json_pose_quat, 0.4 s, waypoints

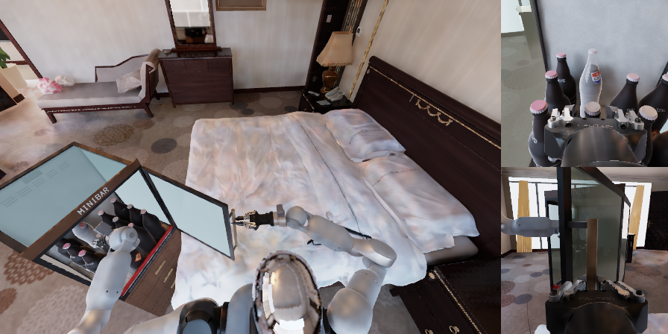R 388 151 419, -2 99 -14, 100 2 0, 17. L 352 829 319, 28 80 -54, 95 -32 1, 56. Camera -68 73 1261, 70 0 -72, 1 -100 1
{"right": {"position": [0.388, 0.151, 0.419], "rotation": [0.468, -0.528, -0.540, -0.459], "gripper": 0.017}, "left": {"position": [0.352, 0.829, 0.319], "rotation": [0.276, -0.712, -0.511, -0.394], "gripper": 0.056}}

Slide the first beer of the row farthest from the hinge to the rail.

{"right": {"position": [0.391, 0.149, 0.421], "rotation": [0.469, -0.529, -0.539, -0.458], "gripper": 0.000}, "left": {"position": [0.307, 0.808, 0.339], "rotation": [0.296, -0.690, -0.547, -0.371]}}
